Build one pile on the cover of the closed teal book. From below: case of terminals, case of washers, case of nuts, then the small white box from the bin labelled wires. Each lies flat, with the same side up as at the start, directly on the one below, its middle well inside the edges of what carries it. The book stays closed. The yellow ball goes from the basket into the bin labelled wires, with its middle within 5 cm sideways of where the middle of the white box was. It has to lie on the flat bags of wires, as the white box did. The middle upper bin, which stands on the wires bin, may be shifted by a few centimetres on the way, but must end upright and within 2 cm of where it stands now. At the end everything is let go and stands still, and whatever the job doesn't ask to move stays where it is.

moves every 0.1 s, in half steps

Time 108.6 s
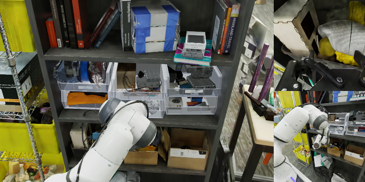C534 R449779521469553579595520524088e496647422

R494522535
R495520533
R493520532
R493518528
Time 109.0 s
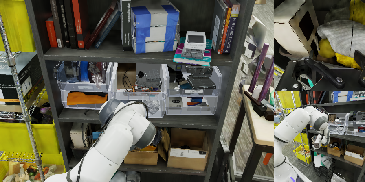C534 R449780524469553579595520524088e496650424

R495516524
R497512521e488514516
R498510519e489510513
R498508517
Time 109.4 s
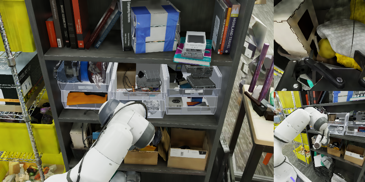C534 R449781525469553579595520524088e495651425

R497506516
R497504514
R498506508
R500504504
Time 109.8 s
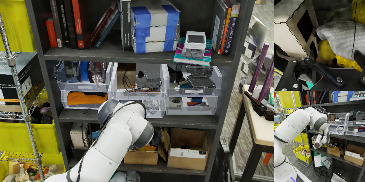C534 R448782526469553579595519525088e494651426

hold
hold
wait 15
R495510511
R489522523
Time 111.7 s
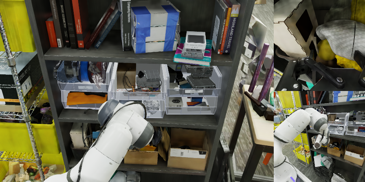C534 R448782527469553579595519524088e494652426

R484534537
R479548548
R477558551
R479562552
